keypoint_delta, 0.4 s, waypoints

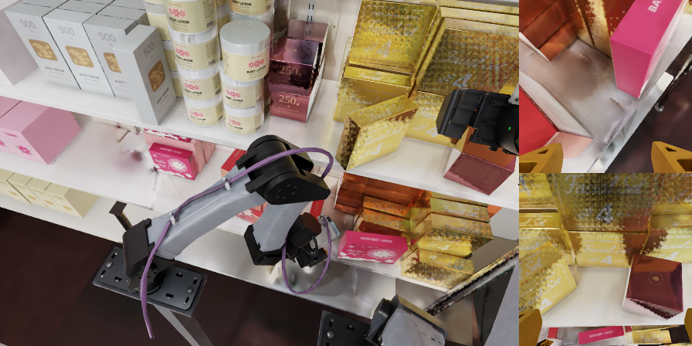R 333 295 334, 26 53 81, 95 -1 -30, 93. L 160 776 374, 64 66 40, 40 16 -90, 54. Camera 498, 0 78 62, 100 0 0

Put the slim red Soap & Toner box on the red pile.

R500500500500499500500499500 L528481538507485411560496433
